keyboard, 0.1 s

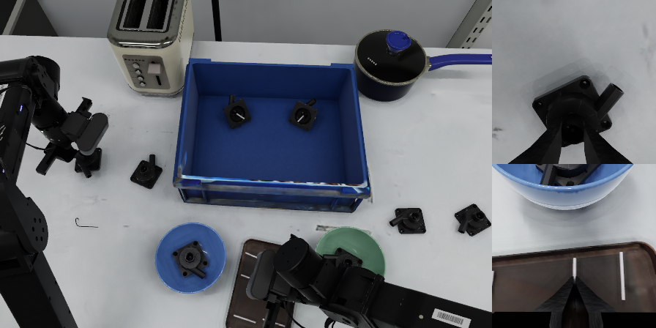R 17 762 134, -60 77 22, 33 0 94, 1. L -344 722 384, 6 100 0, -37 2 -93, 16. Camera 776, 0 90 44, 100 0 0

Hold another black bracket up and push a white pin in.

R> r4 w1 j1 x1 L> d4 r7 s3 q1 l2 x16
